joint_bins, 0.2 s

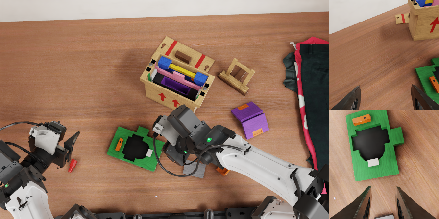R joints 44 86 47 -25 -13 -7, 215 16 90, 16 47 -87, 83 -55 -14, 30. L joints 43 59 26 -22 56 56, 256 296 152, 80 -39 -45, -48 -87 -10, 60. Camera 24 31 896, 36 -1 -93, -4 -100 0

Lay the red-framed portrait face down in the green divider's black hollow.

105 115 122 116 115 119 83 128 128 128 128 128 128 170
